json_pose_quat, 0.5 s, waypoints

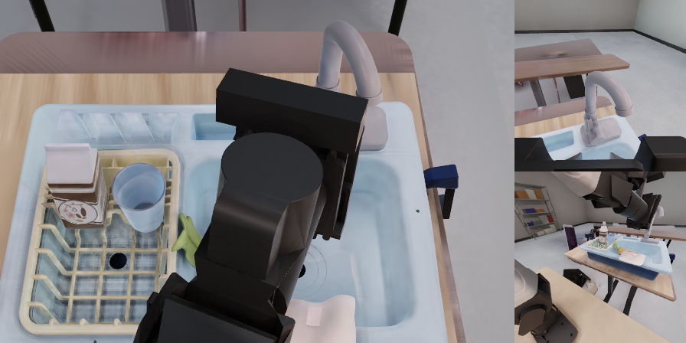R 417 -164 167, 91 -30 -30, -31 -95 4, 35. Camera 98 -117 686, 51 0 -86, 0 -100 0
{"arm": {"position": [0.417, -0.164, 0.167], "rotation": [0.109, 0.797, -0.113, 0.584], "gripper": 0.035}}

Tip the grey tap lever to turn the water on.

{"arm": {"position": [0.455, -0.169, 0.163], "rotation": [0.109, 0.759, -0.073, 0.638]}}
